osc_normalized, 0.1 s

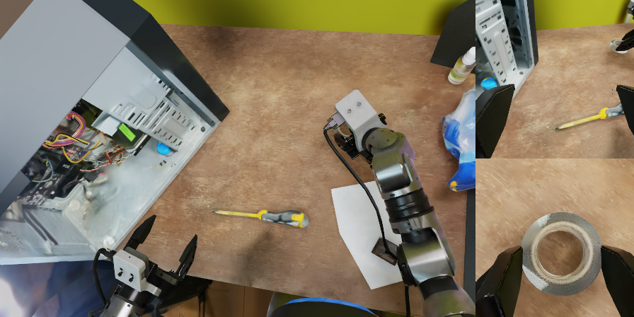R 384 -13 44, 47 39 -79, 62 -78 -2, 56. L 161 283 185, 90 -34 -28, -35 -94 3, 82. Camera 149 1 866, 19 24 -95, 6 -97 -24

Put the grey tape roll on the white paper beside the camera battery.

[-0.136, -0.034, 0.037, 0.006, -0.004, 0.132, 0.65, 0.000, 0.000, 0.000, 0.000, 0.000, 0.000, -1.00]
